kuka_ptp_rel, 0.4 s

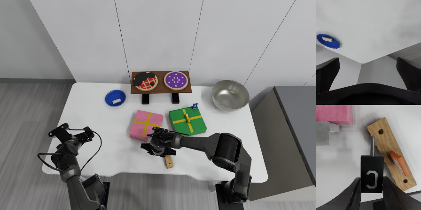R joints 65 113 -74 -8 57 86, 170 25 86, 11 -6 -99, -25 -97 3, 25. L joints 34 45 -25 -20 36 8, 204 390 199, 60 21 -77, -53 83 -19, 100. Camera -131 37 982, 54 -1 -84, -1 -100 0

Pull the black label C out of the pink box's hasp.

R: PTP_REL {A1 -4.01, A2 -7.91, A3 7.55, A4 1.25, A5 0.51, A6 -2.51}
R: GRIP(0.0)
